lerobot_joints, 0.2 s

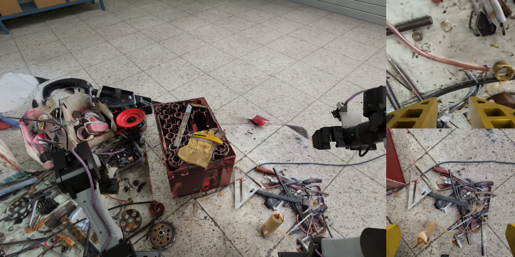R joints -13 78 98 -82 -7 -12, 282 -355 489, 48 1 -88, 1 -100 0, 94. L joints 30 126 65 -29 0 28, 301 485 89, 0 1 -100, 3 -100 -1, 27. Camera -128 74 1007, 67 2 -74, 1 -100 -2
{"right_j1.pos": -13.3, "right_j2.pos": 77.9, "right_j3.pos": 98.4, "right_j4.pos": -82.4, "right_j5.pos": -6.7, "right_j6.pos": -11.7, "right_grip.pos": 100, "left_j1.pos": 29.7, "left_j2.pos": 126.0, "left_j3.pos": 65.4, "left_j4.pos": -28.8, "left_j5.pos": -0.5, "left_j6.pos": 28.4, "left_grip.pos": 29}

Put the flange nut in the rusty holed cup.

{"right_j1.pos": -13.3, "right_j2.pos": 77.9, "right_j3.pos": 98.4, "right_j4.pos": -82.4, "right_j5.pos": -6.7, "right_j6.pos": -11.7, "right_grip.pos": 100, "left_j1.pos": 31.9, "left_j2.pos": 133.0, "left_j3.pos": 76.2, "left_j4.pos": -33.9, "left_j5.pos": -0.2, "left_j6.pos": 23.6, "left_grip.pos": 28}
